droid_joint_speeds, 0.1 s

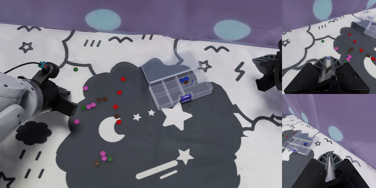R joints -35 -49 16 -39 56 5 37, 618 -275 73, 62 48 -62, 62 -79 0, 0. L joints 54 -54 -33 -74 -55 37 5, 545 143 11, 56 -27 -79, -44 -90 0, 10. Camera 89 -54 842, 49 3 -87, 6 -100 0

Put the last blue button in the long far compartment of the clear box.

[0.00, 0.00, 0.00, 0.00, 0.00, 0.00, 0.00, 1.00, -0.02, 0.06, -0.06, -0.17, -0.07, 0.16, 0.07, 0.97]
